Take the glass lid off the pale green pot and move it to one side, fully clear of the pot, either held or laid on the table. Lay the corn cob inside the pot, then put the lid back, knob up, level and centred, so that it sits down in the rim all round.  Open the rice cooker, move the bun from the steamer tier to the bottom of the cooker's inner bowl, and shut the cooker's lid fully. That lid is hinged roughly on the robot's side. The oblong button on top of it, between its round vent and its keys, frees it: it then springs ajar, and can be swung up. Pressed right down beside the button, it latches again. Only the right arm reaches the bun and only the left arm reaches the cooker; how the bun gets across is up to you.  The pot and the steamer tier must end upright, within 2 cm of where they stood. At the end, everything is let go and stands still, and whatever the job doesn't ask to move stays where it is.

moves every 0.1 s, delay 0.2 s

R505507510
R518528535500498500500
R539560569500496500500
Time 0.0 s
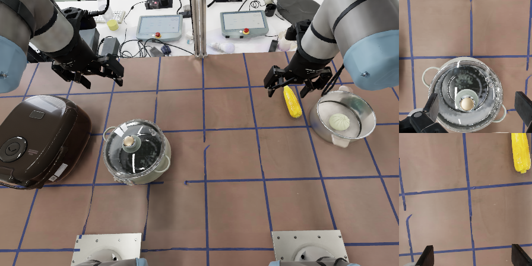C566 R555620329499600501600501495088 L428608332503599513600496503088

R564597600500493499500
R557586586500494499500
R545566563500496499500
R560586569500495499500
R578613576500494499500
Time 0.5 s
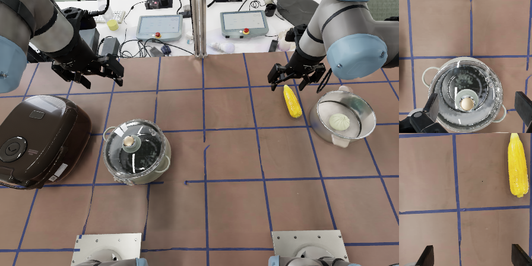C566 R566638348499600500600501500088 L428608332503599513600496503088

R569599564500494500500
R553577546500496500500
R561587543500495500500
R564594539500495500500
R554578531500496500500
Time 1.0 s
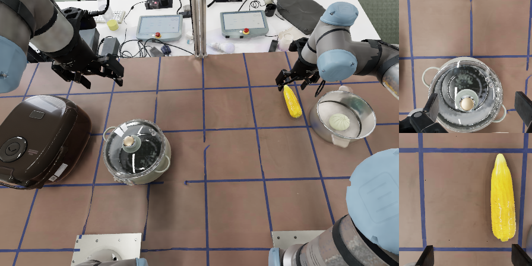C566 R583663366500600500600500505088 L428608332503599513600496503088

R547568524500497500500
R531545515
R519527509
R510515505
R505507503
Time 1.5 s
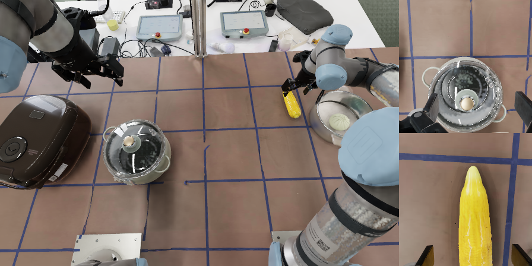C566 R599686375500600500600500509088 L428608332503599513600496503088

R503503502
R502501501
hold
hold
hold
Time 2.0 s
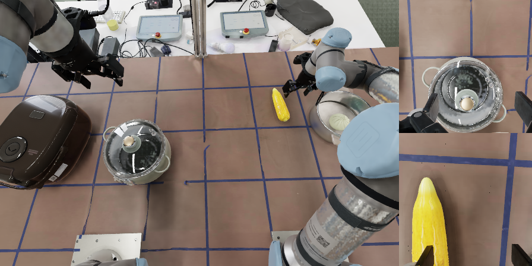C566 R601689376500600500600500509088 L428608332503599513600496503088

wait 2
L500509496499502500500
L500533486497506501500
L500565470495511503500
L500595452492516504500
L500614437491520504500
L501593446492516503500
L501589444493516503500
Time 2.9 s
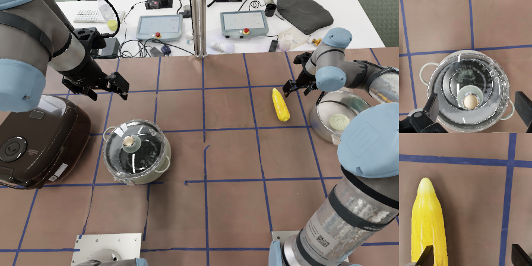C566 R602689376500600500600500509088 L428621326502600508600498496088

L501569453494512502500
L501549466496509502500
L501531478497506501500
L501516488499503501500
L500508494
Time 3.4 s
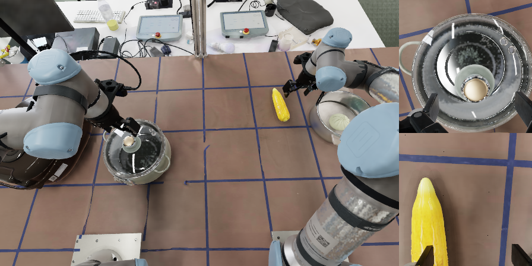C566 R602689376500600500600500509088 L428646311500600501598500481088

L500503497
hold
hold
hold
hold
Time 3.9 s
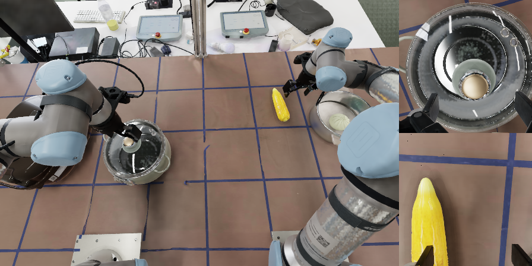C566 R602689376500600500600500509088 L428649309500600500598500479088

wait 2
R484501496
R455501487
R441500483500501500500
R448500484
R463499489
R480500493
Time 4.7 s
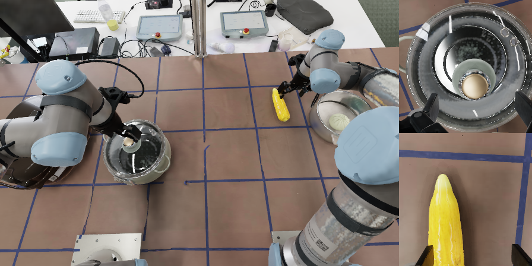C566 R596689375499600500600501509088 L428649309500600500598500479088

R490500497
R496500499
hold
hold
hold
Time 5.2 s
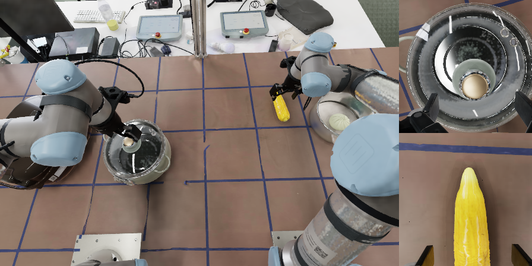C566 R587689372499600500600501508088 L428649309500600500598500479088

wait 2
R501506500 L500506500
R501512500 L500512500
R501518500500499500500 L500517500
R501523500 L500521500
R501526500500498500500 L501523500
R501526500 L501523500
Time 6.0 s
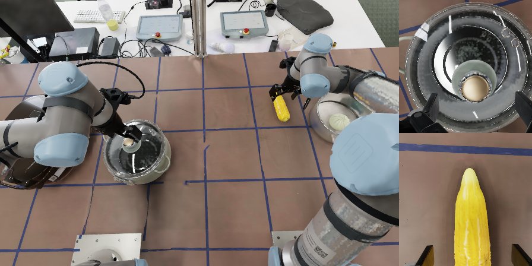C566 R586691372500600500600500509088 L428651309500600500598500479088

R501522499 L501520500
R501520499 L500518500
R501519499 L500517500
R501515499 L500513500
R501511499 L500509500
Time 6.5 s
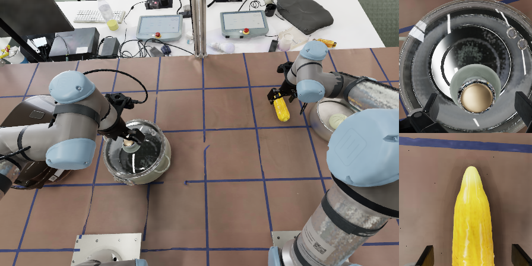C566 R586697372500600501599500510088 L428657309500600500598500479088

R501508499499500500460 L500505500500500500460
R501505499499500500460 L500503500500500500460
R501503499499500500460 L500501500500500500460
hold
R500500500500500500460 L500500500500500500460
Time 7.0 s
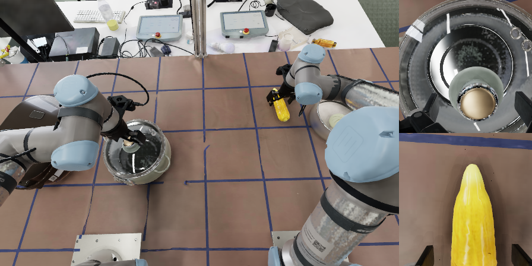C566 R587700372500600500599500510080 L428660309500600500598500479082

R500499501500500500460 L500499500500500500460
R500499501500500500460 L500499500500500500460
R500499501500500500460 L500499500500500500460
R500499500500500500461 L500499500500500500460
R500499500500500500461 L500499500500500500460
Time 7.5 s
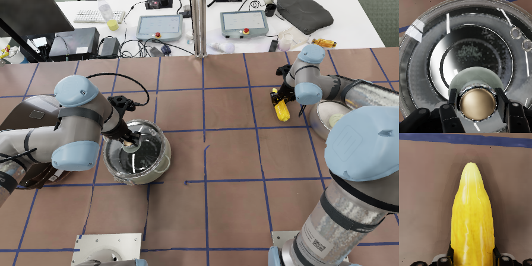C566 R587700372500600500599500510040 L428660309500600500598500479047

R500500500500500500461 L500499500500500500460
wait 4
R500494500 L500495500
R500488500 L500491500
R500482500 L500487500
R500477500 L500485500
R500474500 L500483500
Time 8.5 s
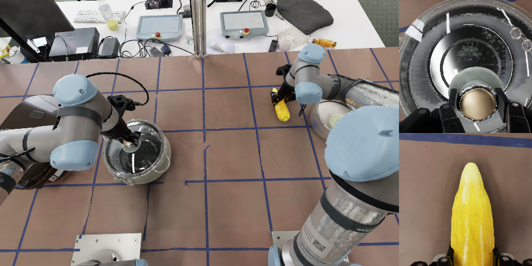C566 R587700372500600499599500510040 L428659309500600500598500479047

R500474500 L500482500
R500475501 L500483500
R500481501 L500488499
R500487501 L500492499
R500492500 L500496499
